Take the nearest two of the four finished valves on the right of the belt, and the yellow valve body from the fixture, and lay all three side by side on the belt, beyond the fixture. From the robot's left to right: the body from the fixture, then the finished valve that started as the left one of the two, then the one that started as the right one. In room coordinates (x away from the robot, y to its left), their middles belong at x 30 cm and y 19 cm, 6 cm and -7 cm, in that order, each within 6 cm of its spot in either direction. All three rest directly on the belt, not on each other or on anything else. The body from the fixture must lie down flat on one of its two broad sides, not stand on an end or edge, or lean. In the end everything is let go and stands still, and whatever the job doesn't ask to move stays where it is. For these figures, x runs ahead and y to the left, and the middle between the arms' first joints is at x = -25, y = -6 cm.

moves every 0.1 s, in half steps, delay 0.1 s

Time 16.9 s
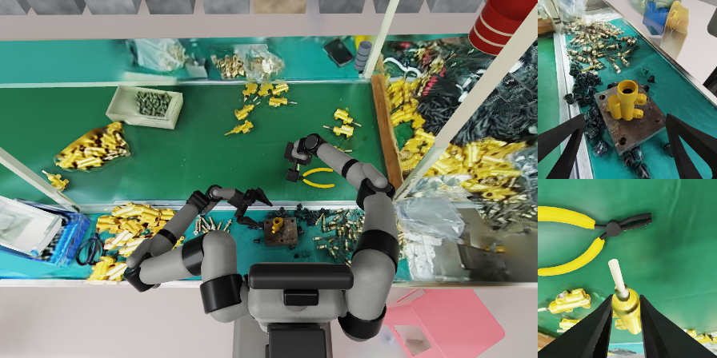C562 R525782427509595529403502526027e567695348 L496771361583541464460500408084e415722302

R433544488500476503490 L536530488497524500500
R450556488498484504490 L553530480499522498500e536530533
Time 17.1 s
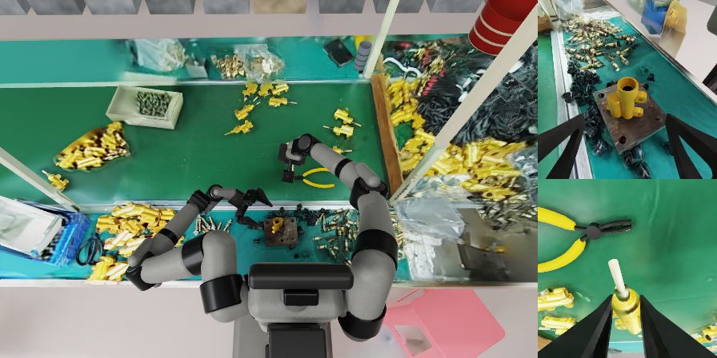C562 R519784427507595531402502518027e562696348 L497774361582542460457499410084e417724304

R463558488498492504490 L554520479502514496500e523514523
R478544494 L535514486503506500500
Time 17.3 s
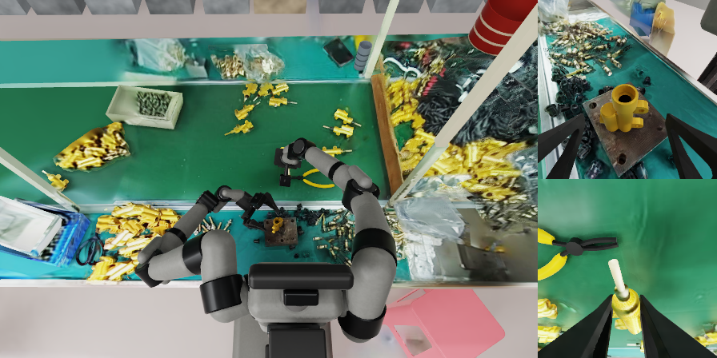C562 R516790426506595531401502513027e558699349 L502777358579540453450498414084e420727306

R484532495 L524512492
R484514499500500503532 L515506493500500500460
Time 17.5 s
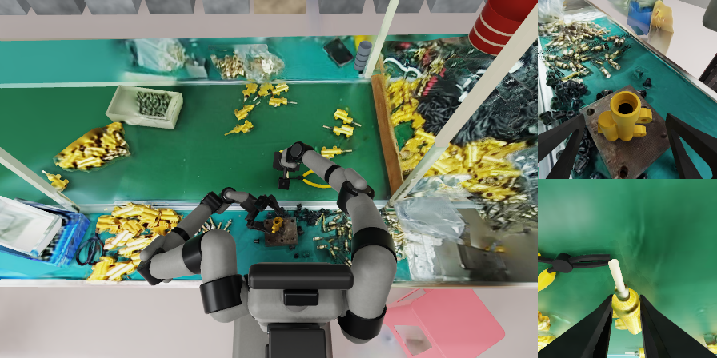C562 R515794425506595531401502513027e556701348 L505778357578541453449499414084e421727307

R488502501500500503532 L509502495500500500460
R489500499500498503529 L504500499500500500460
